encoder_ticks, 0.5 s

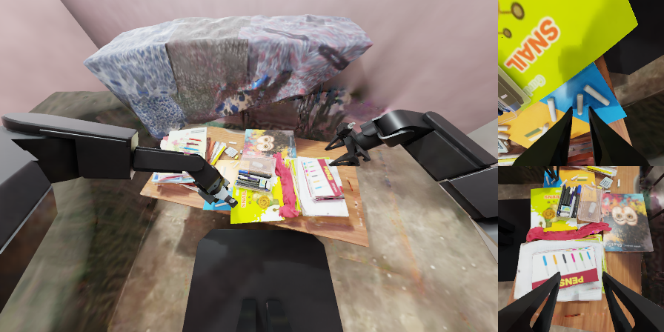R joints -30 46 30 -84 -61 71 64, 497 -239 168, 3 58 -81, 100 -6 0, 63. L joints 64 -37 -112 99 24 -41 -45, 403 167 24, 1 -1 -100, -80 61 -2, 25. Torso joints 200. Base. Camera 217 23 572, 51 4 -86, 2 -100 -4
1706,2576,2390,1097,1351,2859,2772,63,2771,1627,770,3179,2326,1580,1539,25,200,0,0,2048

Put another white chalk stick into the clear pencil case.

1706,2576,2390,1097,1351,2859,2772,63,2769,1634,770,3170,2324,1580,1543,0,200,0,0,2048
